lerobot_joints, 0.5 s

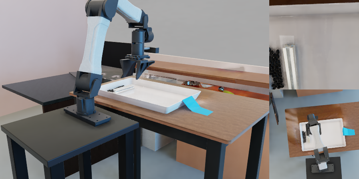R joints 11 108 86 -70 0 9, 290 63 86, -4 -1 -100, 3 -100 1, 74. Camera -488 -714 336, 69 67 -28, 69 -72 0
{"j1.pos": 10.9, "j2.pos": 108.0, "j3.pos": 85.6, "j4.pos": -70.1, "j5.pos": -0.1, "j6.pos": 9.3, "grip.pos": 100}

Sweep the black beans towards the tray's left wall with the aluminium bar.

{"j1.pos": 9.9, "j2.pos": 106.8, "j3.pos": 91.4, "j4.pos": -74.6, "j5.pos": 0.4, "j6.pos": 6.9, "grip.pos": 100}
